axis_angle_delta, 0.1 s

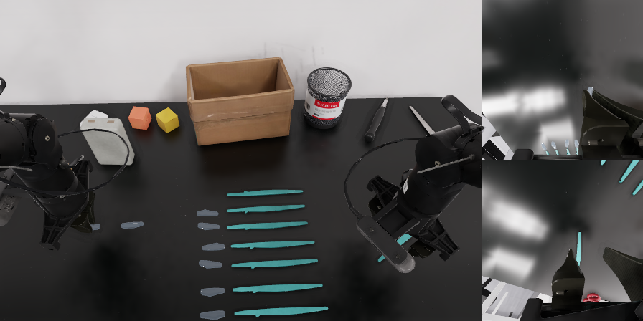R 280 -214 55, 4 -4 -100, 83 56 1, 55. L 310 290 49, 1 -1 -100, 99 -11 1, 8. Camera 22 29 593, 61 0 -79, -1 -100 -1

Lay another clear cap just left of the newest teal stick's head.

right position: -0.5 -0.9 0.0; rotation: -0.31 -0.33 0.89 1.6; gripper: 5.6
left position: 0.0 -0.1 0.1; rotation: 0.14 0.75 -0.65 0.3; gripper: 0.0
